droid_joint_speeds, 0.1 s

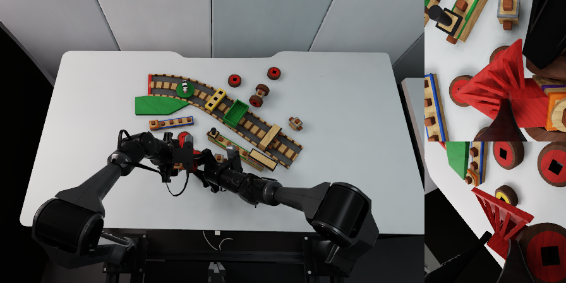R joints 58 110 -47 0 -22 114, 252 96 106, 44 69 -57, -64 -20 -74, 51. L joints -20 89 -45 -34 37 100, 264 152 117, 20 -30 -93, -98 0 -21, 58. Camera -5 37 954, 37 1 -93, 2 -100 0

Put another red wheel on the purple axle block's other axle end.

[0.05, 0.06, -0.10, 0.04, 0.01, -0.05, 0.64, -0.05, -0.03, 0.02, -0.07, -0.03, -0.08, 0.58]
